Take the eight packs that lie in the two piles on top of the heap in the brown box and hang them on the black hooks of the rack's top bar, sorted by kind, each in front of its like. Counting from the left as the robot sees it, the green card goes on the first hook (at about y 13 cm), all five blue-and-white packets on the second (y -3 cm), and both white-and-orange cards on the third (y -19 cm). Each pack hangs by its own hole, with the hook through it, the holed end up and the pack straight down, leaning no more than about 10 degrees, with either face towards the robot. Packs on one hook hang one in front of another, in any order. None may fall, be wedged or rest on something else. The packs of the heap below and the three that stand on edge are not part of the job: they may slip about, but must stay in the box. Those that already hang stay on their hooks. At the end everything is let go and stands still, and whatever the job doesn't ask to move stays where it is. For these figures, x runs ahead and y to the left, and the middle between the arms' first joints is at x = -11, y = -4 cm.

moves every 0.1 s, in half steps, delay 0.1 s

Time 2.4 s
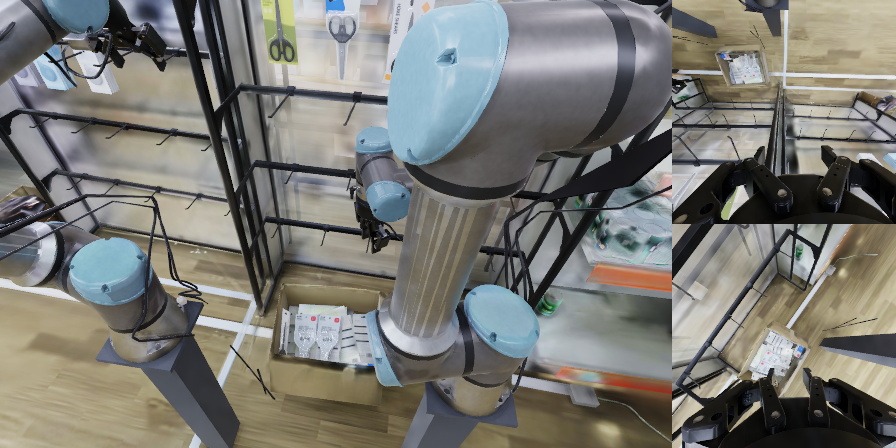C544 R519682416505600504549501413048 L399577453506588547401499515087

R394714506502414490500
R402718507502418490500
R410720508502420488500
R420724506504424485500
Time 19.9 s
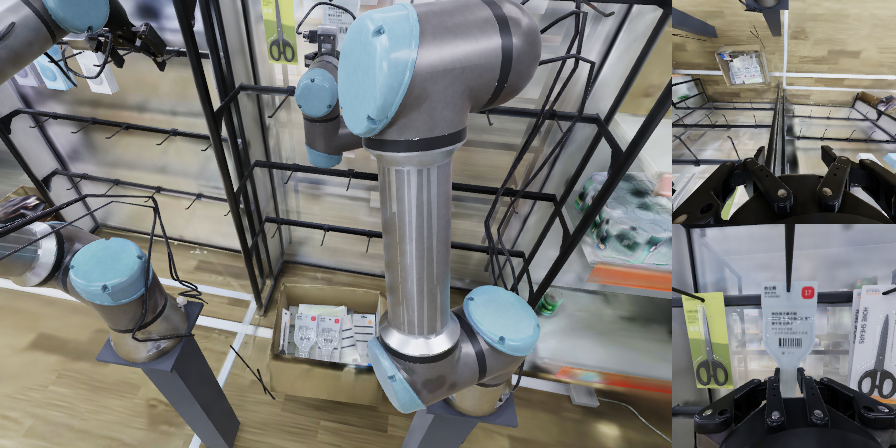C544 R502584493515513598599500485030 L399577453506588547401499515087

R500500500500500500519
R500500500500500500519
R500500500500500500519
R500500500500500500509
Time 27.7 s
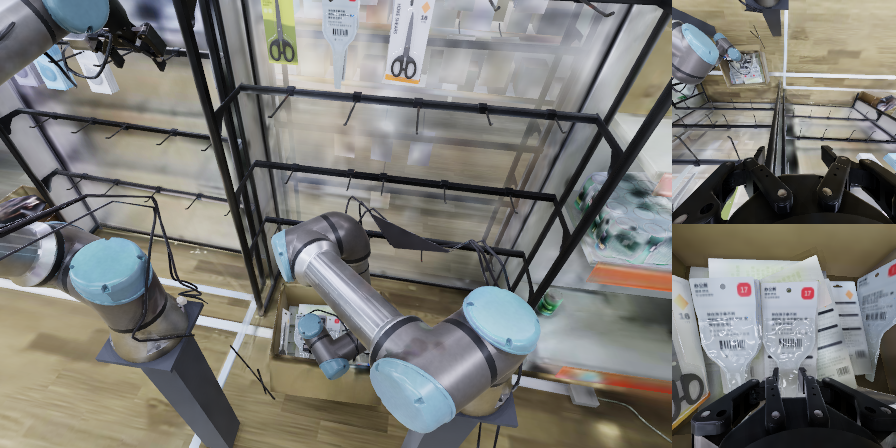C544 R492823412514598517598489487030 L399577453506588547401499515087

R500500502500500500490
R500500502500500500490
R500500500500500500490
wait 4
R501482504
R501464508
R502434514
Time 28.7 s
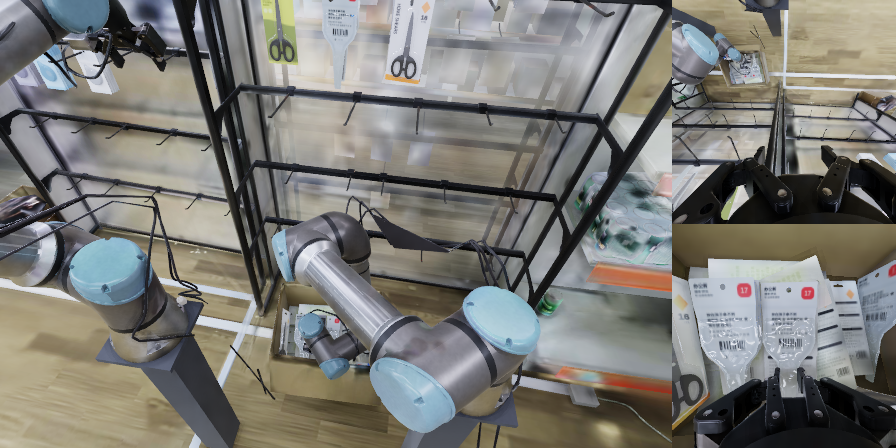C544 R492822412514598517598488487030 L399577453506588547401499515087

R501408522502500500490
R500380528506500501490
R503360532510500502490
R504330538517500504490
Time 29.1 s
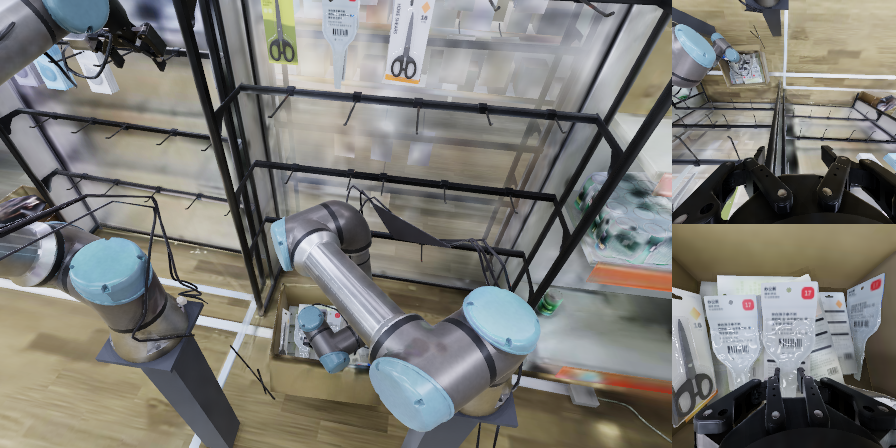C544 R492811414514597518598489487030 L399577453506588547401499515087

R504308542521502507490
R505304544523502507490
R504306542523502507490
R505338536519502505490
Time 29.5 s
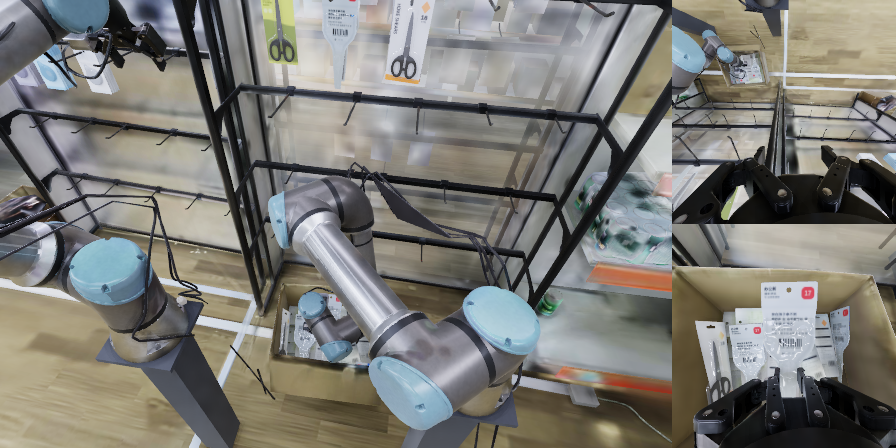C544 R493789419512596526599492485030 L399577453506588547401499515087

R504368528515500506490
R503410520511500504490
R502444514507500503490
R499468508
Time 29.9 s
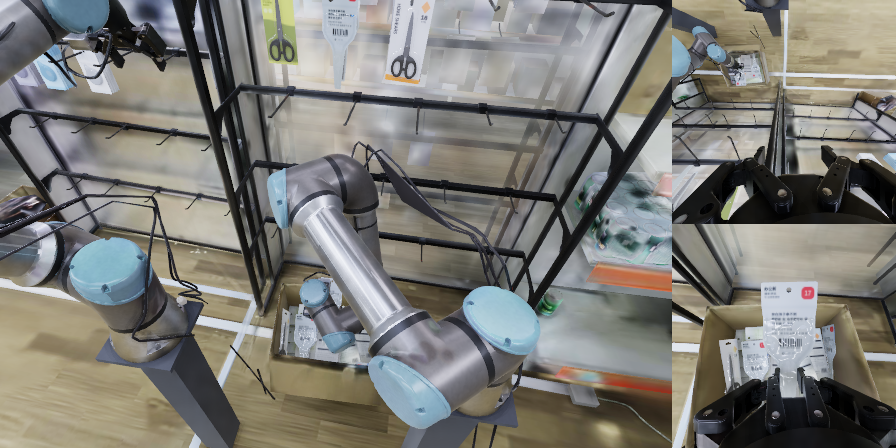C544 R493775422510595531599495485030 L399577453506588547401499515087

R499482506
R499490504
R499492504
R499494504
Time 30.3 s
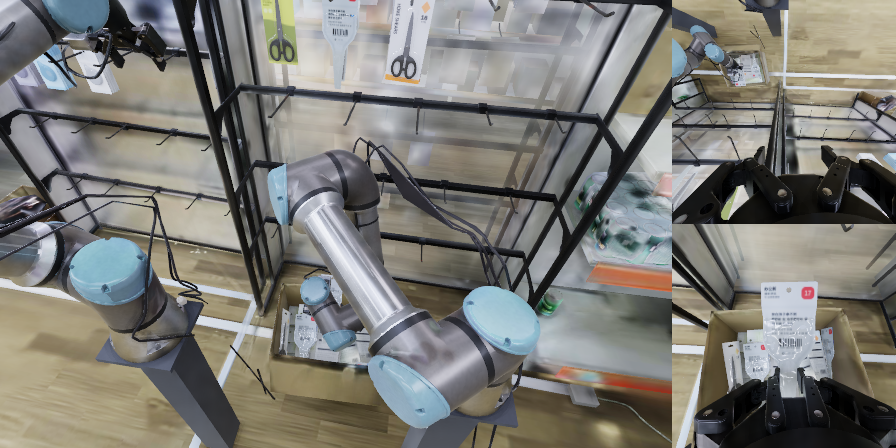C544 R493773422509594532599495485030 L399577453506588547401499515087

R498496502
hold
hold
hold
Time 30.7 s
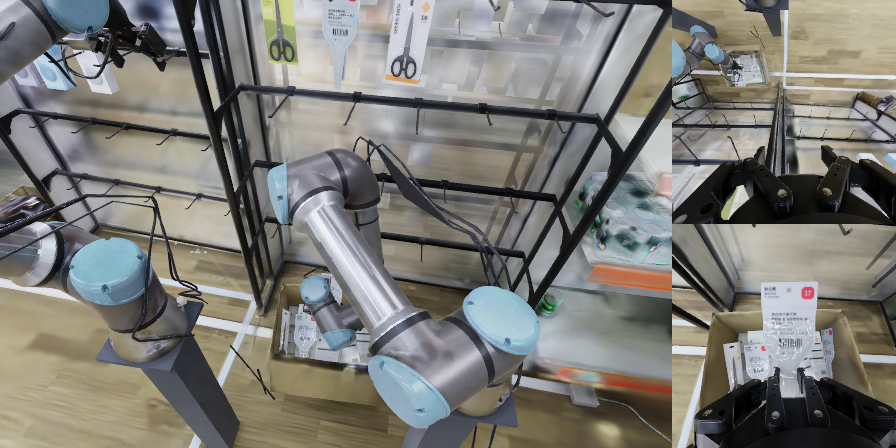C544 R493772423509594532599495485030 L399577453506588547401499515087

hold
R500482500502500500490
R500462500504500499490
R498414502510500498490
R497372505514500498490
R495330507518500499490
R495298507522500499490
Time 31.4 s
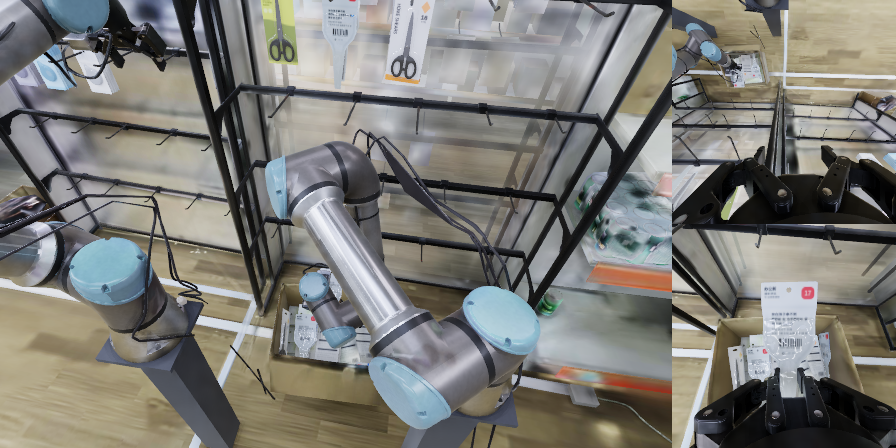C544 R493761423510593536599495484030 L399577453506588547401499515087

R495278507524498498490
R495268507526498498490
R495262505526498498490
R495260505526500498490
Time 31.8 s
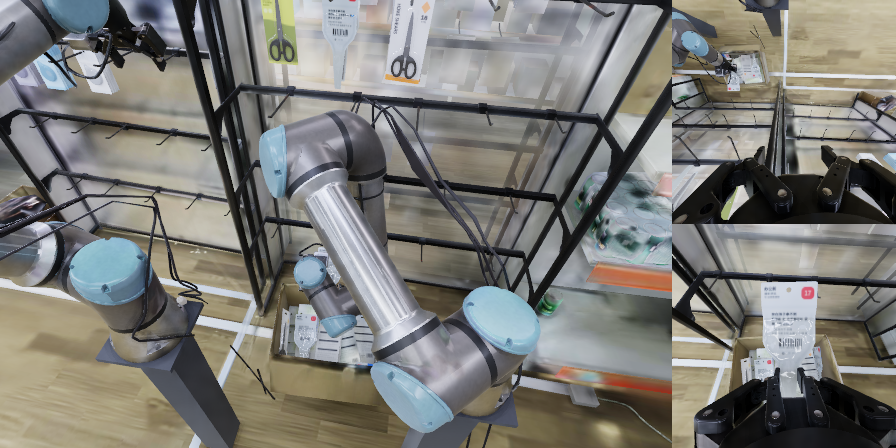C544 R492735425510588545599496484030 L399577453506588547401499515087

R495260505526500498490
R495260505526500498490
R495258505526500498490
R497258505526500498490
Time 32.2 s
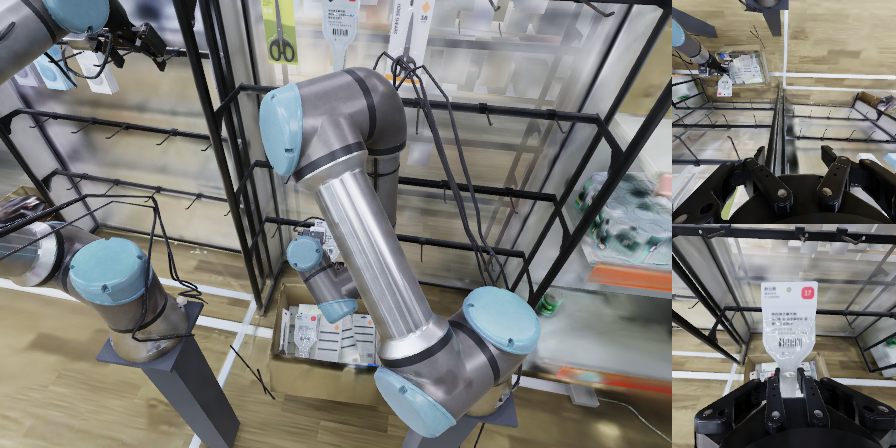C544 R491705426511583555599497484030 L399577453506588547401499515087

R497258507526500498490
R497258509526498498490
R498260510526498498490
R500260514526498498490
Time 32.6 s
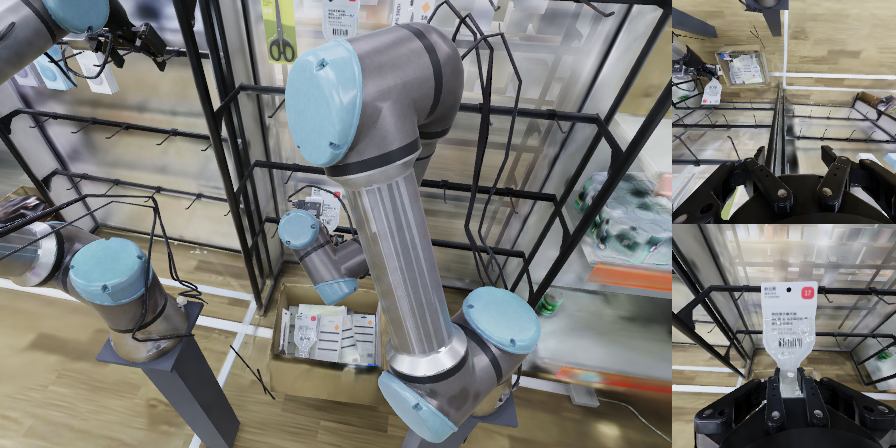C544 R490676427511576564599498484030 L399577453506588547401499515087

R501260518528500498490
R501258522528500498490
R502256528530500497490
R503256530530500497490
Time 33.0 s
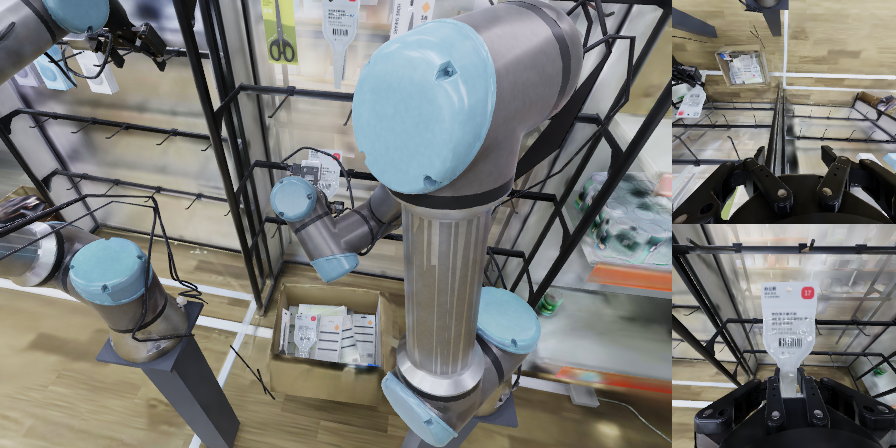C544 R491647429512568572599499484030 L399577453506588547401499515087

R505258536530498497490
R506258540530498497490
R507260545530498497490
R510260549532500497490
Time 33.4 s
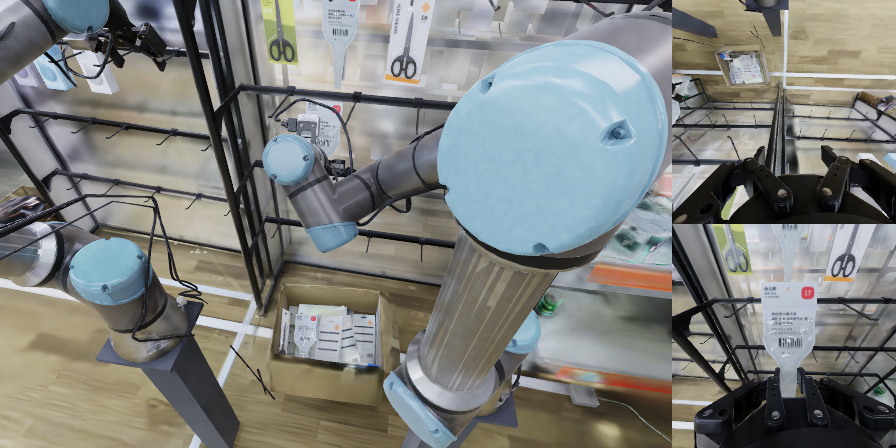C544 R491618434512558580599500485030 L399577453506588547401499515087

R510266549530500497490
R512274549530500497490
R512312555524500498490
R511346561520500499490
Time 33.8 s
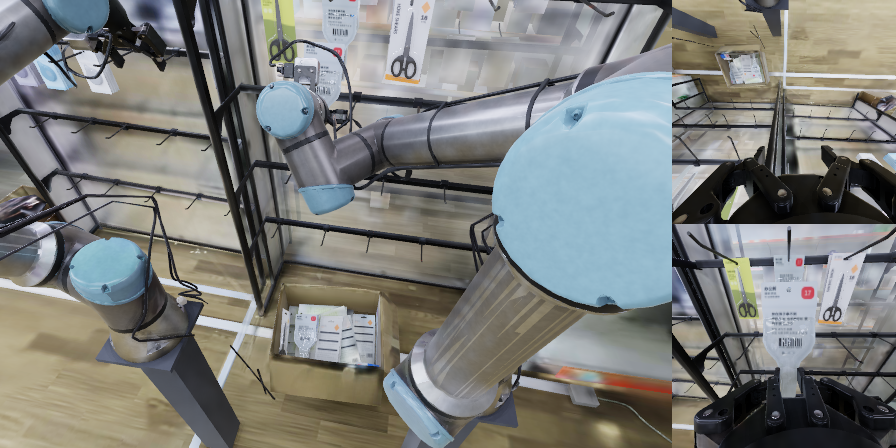C544 R492591440512548587599501485030 L399577453506588547401499515087

R512392565512500500490
R512426567508500499490
R508456551
R505478536
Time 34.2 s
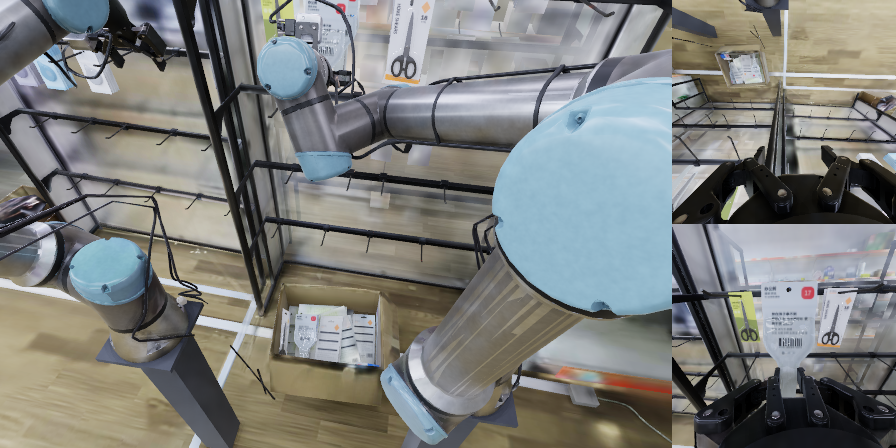C544 R493578447513543589599502485030 L399577453506588547401499515087

R501490522
R500496512
R499500506
R499500504
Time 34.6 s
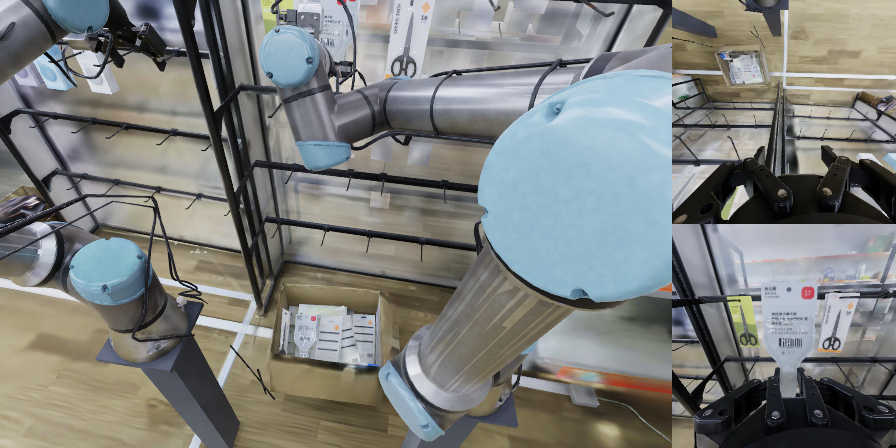C544 R494577450513543590599501485030 L399577453506588547401499515087

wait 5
R501504504
R501506508
R502508512
R504508516
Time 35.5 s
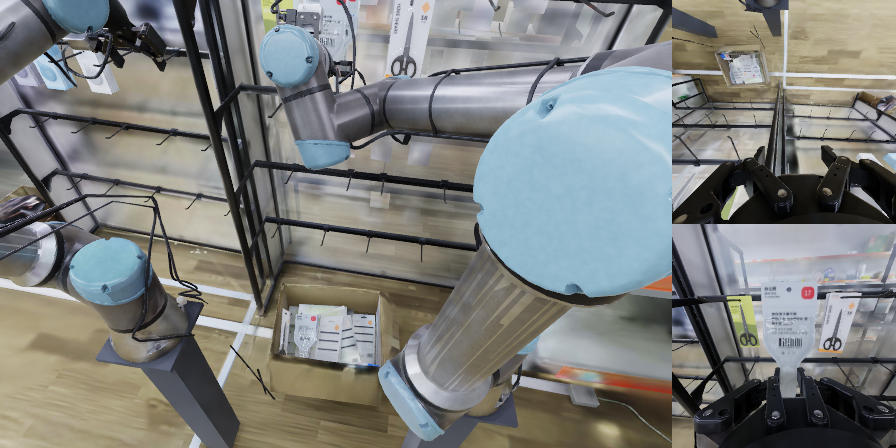C544 R494577451513543590599501485030 L399577453506588547401499515087

R504510516
R505510517
R505510517
R505510517
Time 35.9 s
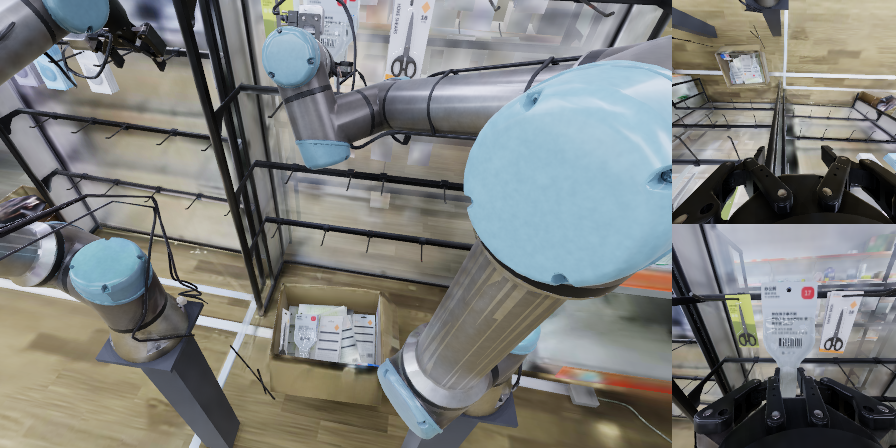C544 R494578453513543590599501485030 L399577453506588547401499515087

R504508512
R501504508
R501502504
hold
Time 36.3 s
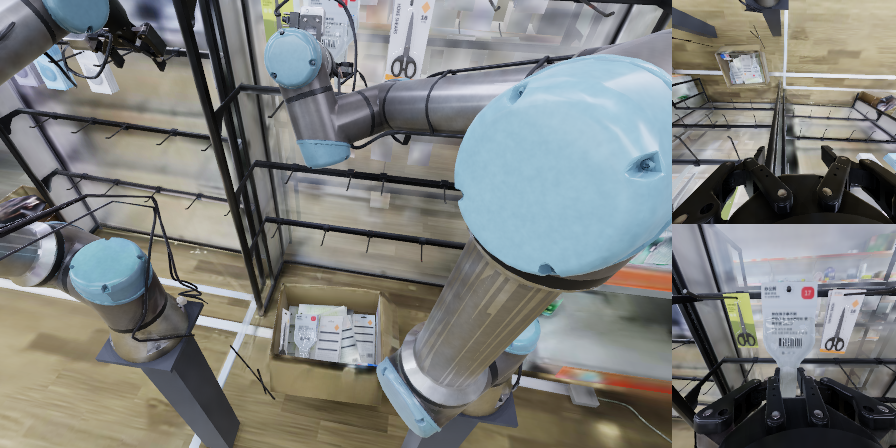C544 R494579454513543590599501485030 L399577453506588547401499515087

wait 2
R502504510504500499490
R505508517508500499490
R506510525512500498490
R508516529514500498490
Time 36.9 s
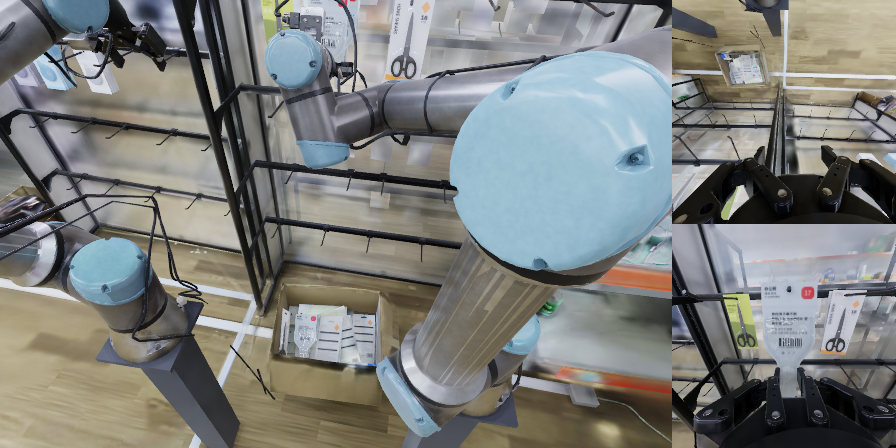C544 R495579456513541590599502485030 L399577453506588547401499515087

R509516533516500498490
R509516535516500496490
R512516549521500495490
R515514560525500494490
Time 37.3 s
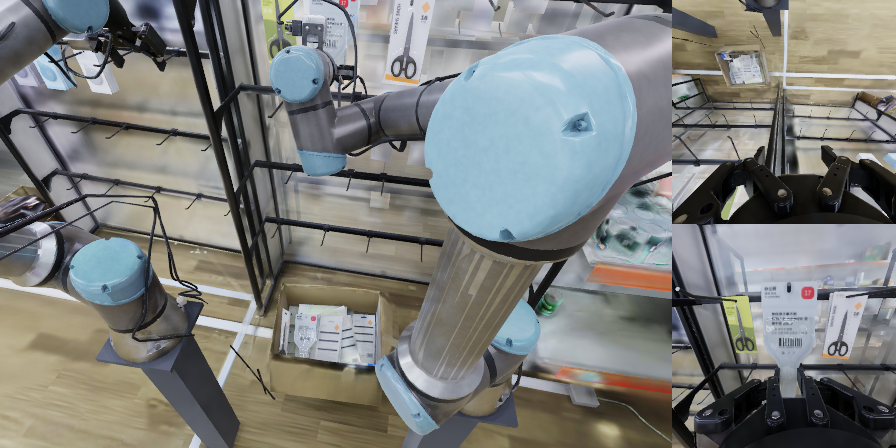C544 R495581460513534593599502486030 L399577453506588547401499515087

R518514576529500493490
R520512588533500493490
R520512594529500493490
R521508600523500494490
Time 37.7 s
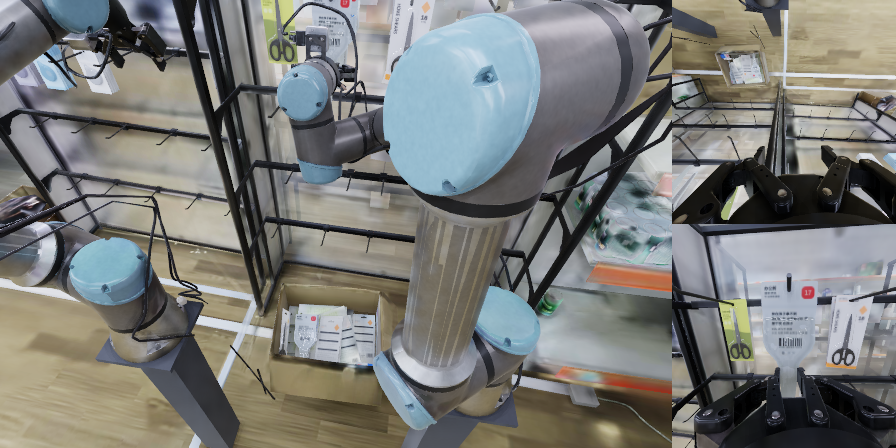C544 R497582469514522597599501486030 L399577453506588547401499515087

R524508602517500495490
R524508602514500498490
R520506594510500498490
R519506586508500499490
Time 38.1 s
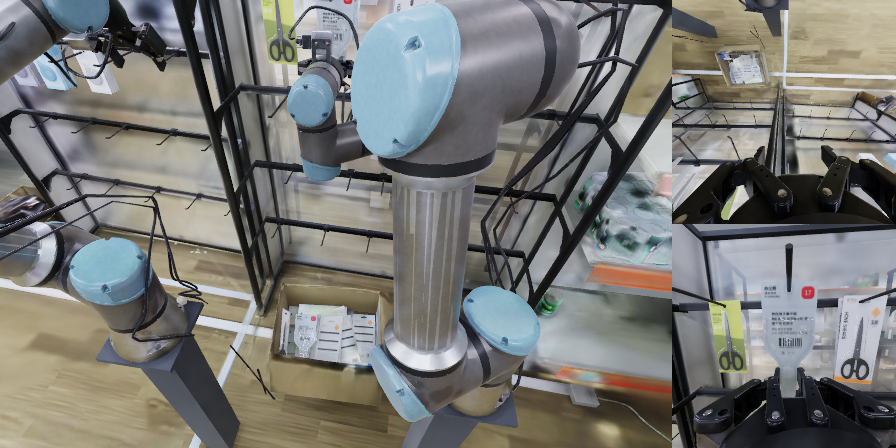C544 R500583481514515598599500486030 L399577453506588547401499515087

R514504563
R508504541
R506502523
R502502512
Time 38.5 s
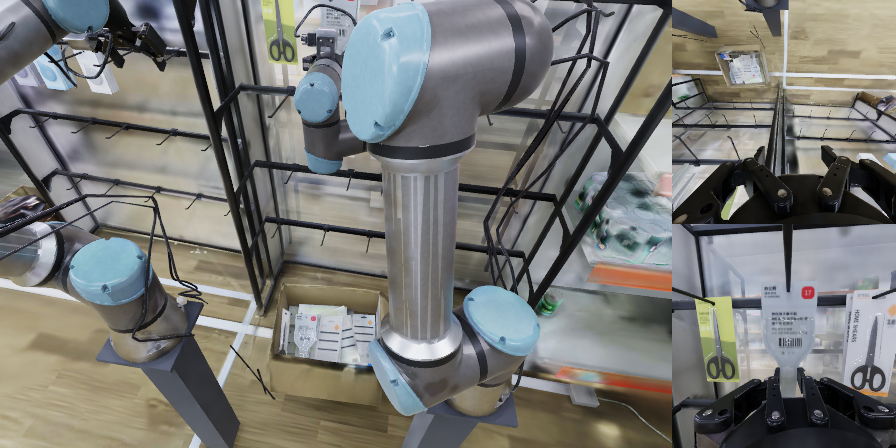C544 R502583489514513598599500486030 L399577453506588547401499515087

R501502504
hold
hold
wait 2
R500500500500500500519
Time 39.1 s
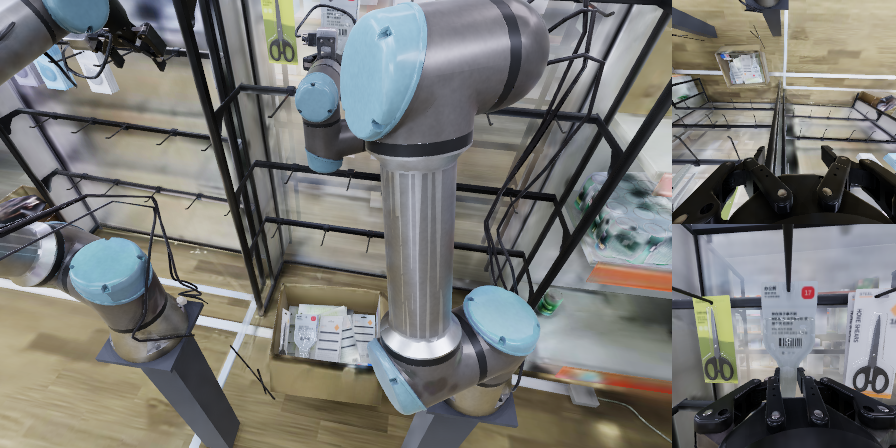C544 R502584489514512598599500486030 L399577453506588547401499515087

R500500500500500500519
R500500500500500500519
R500500500500500500519
R500500500500500500509
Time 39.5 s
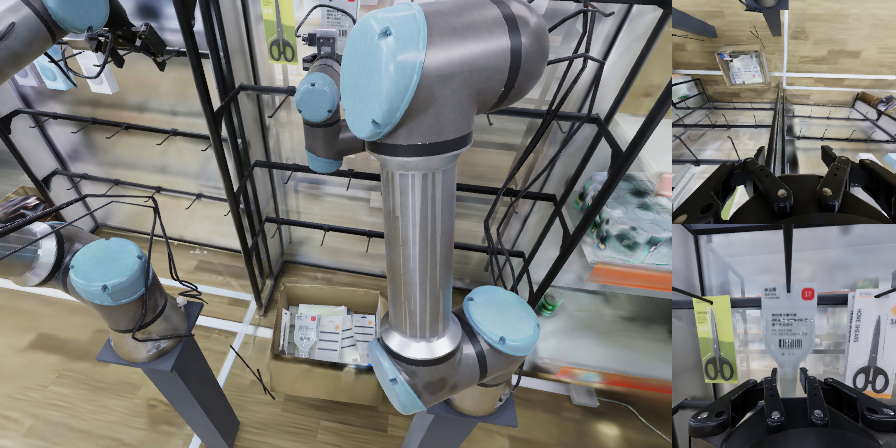C544 R502584489514512598599500486049 L399577453506588547401499515087

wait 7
R497498482
R495496464
R490496437
R487494417
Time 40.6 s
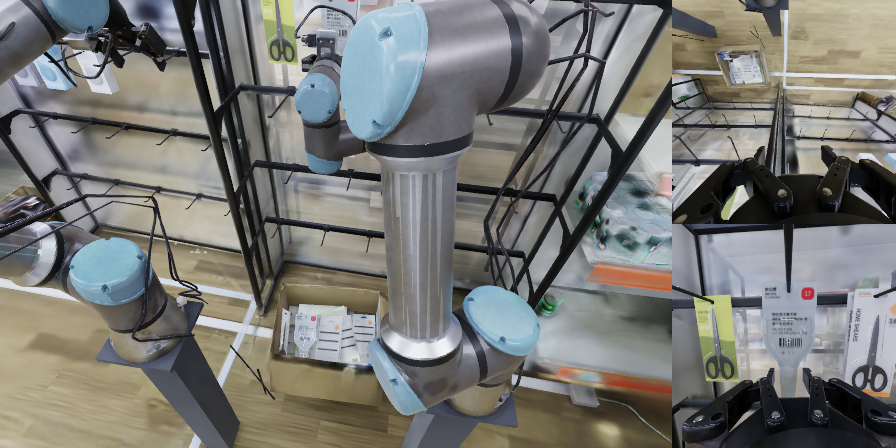C544 R501584487514513598599500486048 L399577453506588547401499515087

R482502379
R477510350
R472526318498500500500
R469540298494500501500
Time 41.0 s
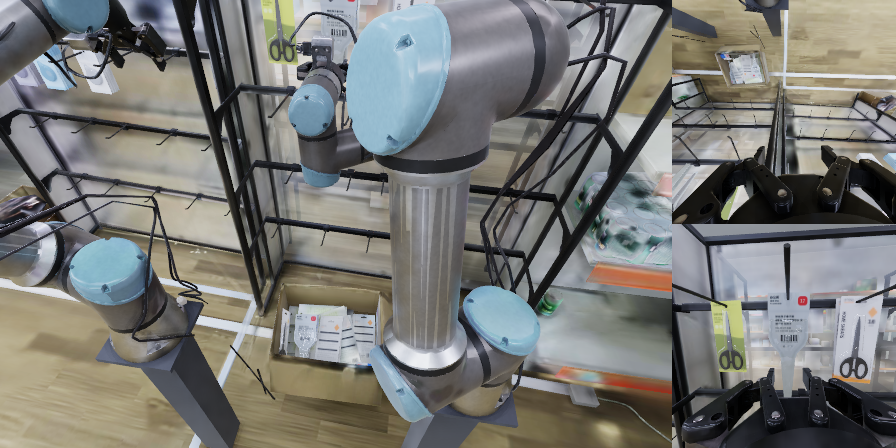C544 R499585472514513598599500486048 L399577453506588547401499515087

R470580304482500501500
R473616314470500501500
R478656344456500501500
R482686367444500503500
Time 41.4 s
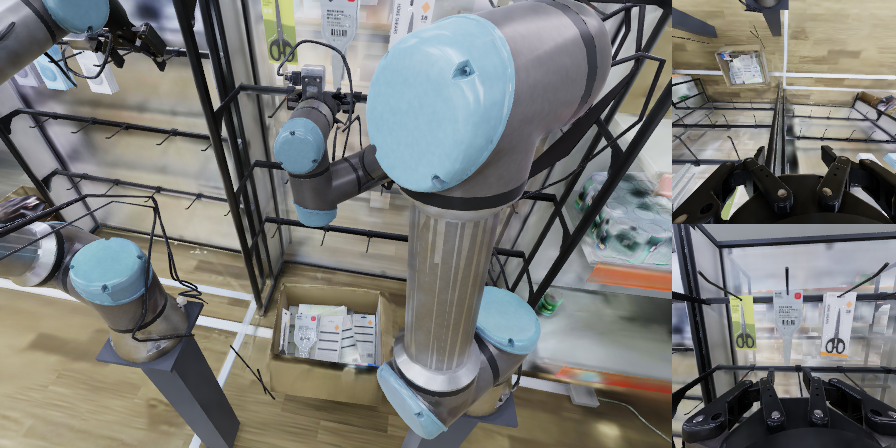C544 R495595450514521597599499486048 L399577453506588547401499515087

R485706389438502503500
R485718403436502504500
R483726418438502503500
R483732428440502503500
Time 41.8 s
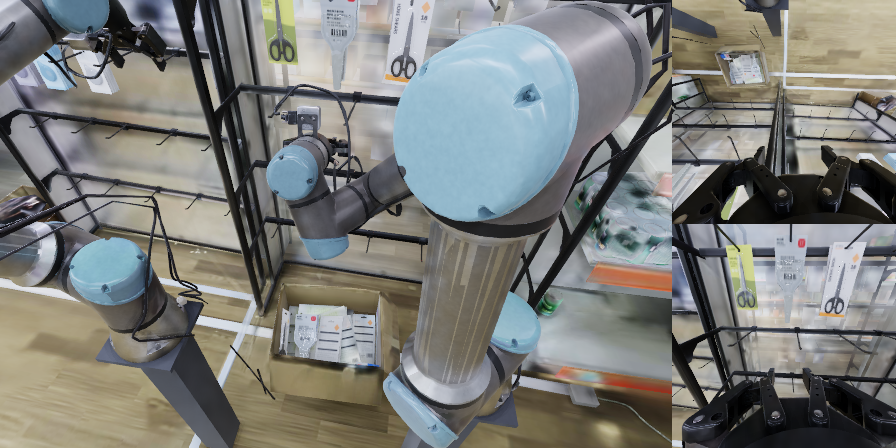C544 R492620437513545588599497487048 L399577453506588547401499515087

R481736440442500503500
R480738450446500502500
R478740459450500502500
R477740469452500501500
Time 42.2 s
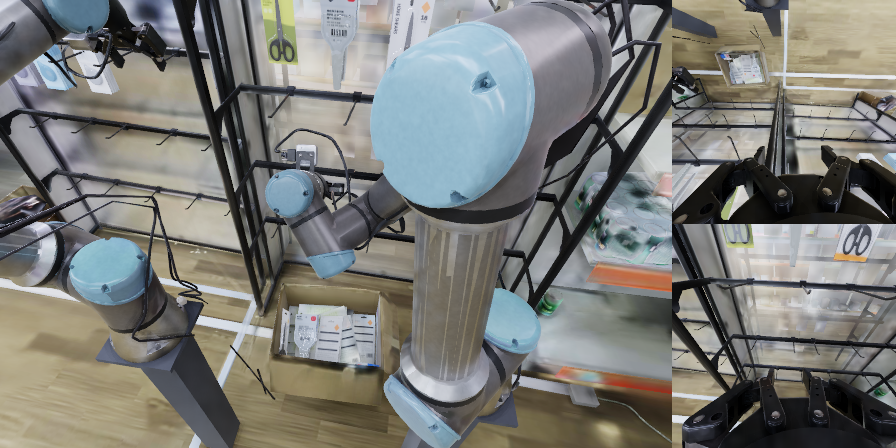C544 R490648430513565575599495488048 L399577453506588547401499515087

R474740476456502501500
R473740482458502502500
R470738488462502502500
R470738490462500502500
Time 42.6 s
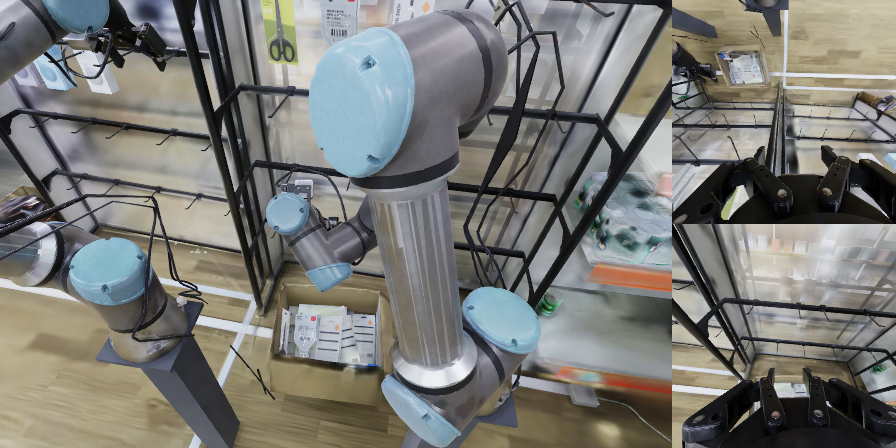C544 R486677428513578562599493488048 L399577453506588547401499515087

R471740492464500502500
R471740492464500502500
R471740492464500502500
R471740492462500502500
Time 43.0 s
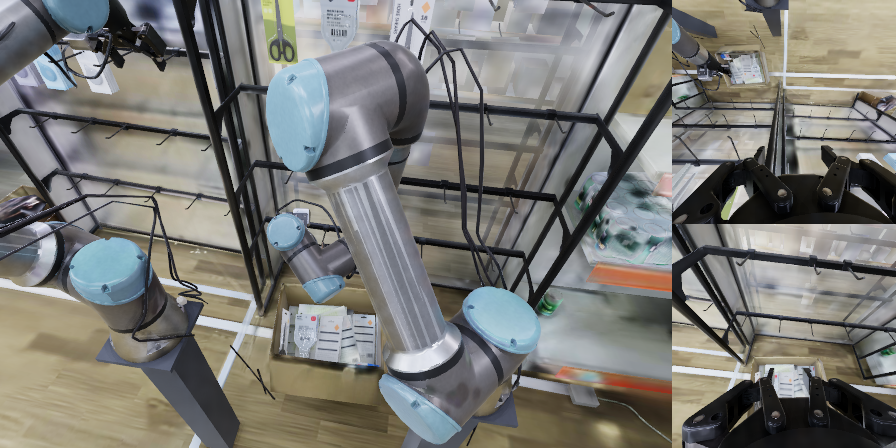C544 R483706427512586549599492490048 L399577453506588547401499515087

R471740492462500502500
R471740492462502502500
R470740490464502502500
R470740490466502503500
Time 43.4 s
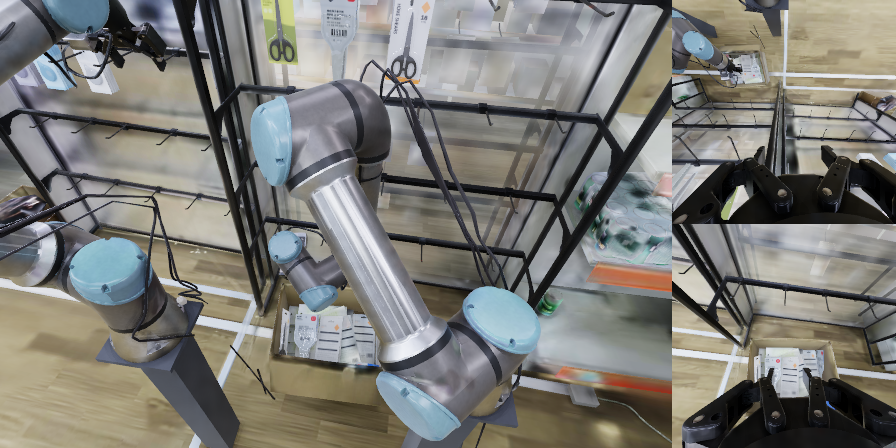C544 R479734427512593535599491491048 L399577453506588547401499515087

R472740490470500503500
R474740488474500502500
R476740488478500501500
R478740487484500500500
